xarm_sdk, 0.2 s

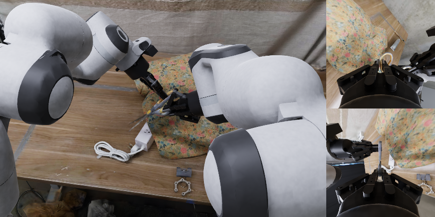R 467 -33 235, 25 72 -65, -15 -63 -76, 10. L 561 3 205, -10 -64 -76, -74 -47 49, 9. Camera -157 -96 953, 66 9 -75, 13 -99 0
right.set_servo_cartesian([467.1, -33.1, 235.0, -130.2, -2.8, -16.5])
right.set_gripper_position(100)
left.set_servo_cartesian([560.5, 2.5, 204.8, 147.3, -25.3, -42.4])
left.set_gripper_position(93)

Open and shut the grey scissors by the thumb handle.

right.set_servo_cartesian([452.6, -31.7, 233.0, -130.0, -8.5, -23.3])
right.set_gripper_position(0)
left.set_servo_cartesian([560.2, 1.9, 204.8, 147.1, -25.4, -42.2])
left.set_gripper_position(0)
